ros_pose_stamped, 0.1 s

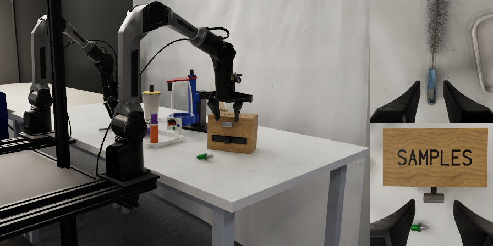R 364 -305 124, 30 15 -94, 43 -90 -1, 57. L 282 246 61, 6 -17 -98, -24 -96 15, 35. Camera -523 -1103 349, 65 73 -20, 75 -66 0
right_pose: {position: {x: 0.3640, y: -0.3048, z: 0.1243}, orientation: {x: -0.961, y: -0.219, z: -0.167, w: 0.041}}
right_gripper: {position: 0.0566}
left_pose: {position: {x: 0.2820, y: 0.2457, z: 0.0614}, orientation: {x: 0.989, y: -0.120, z: 0.038, w: 0.081}}
left_gripper: {position: 0.0354}

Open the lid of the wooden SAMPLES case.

right_pose: {position: {x: 0.3713, y: -0.3005, z: 0.1073}, orientation: {x: -0.960, y: -0.219, z: -0.168, w: 0.041}}
right_gripper: {position: 0.0565}
left_gripper: {position: 0.0364}
